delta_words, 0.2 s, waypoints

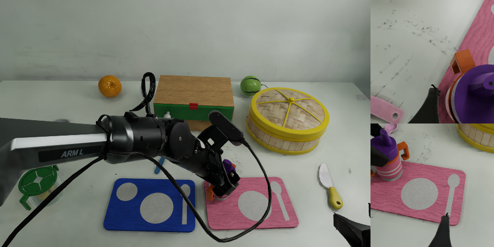R 269 351 175, -21 57 79, 97 1 25, 60. L 84 431 320, 52 80 31, 51 0 -86, 75. Camera 520, 1 67 74, 100 -1 0

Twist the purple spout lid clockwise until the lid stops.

R down 1 tipaway 0 open 1 L left 25 up 32 near 19 tipaway 1 open 1
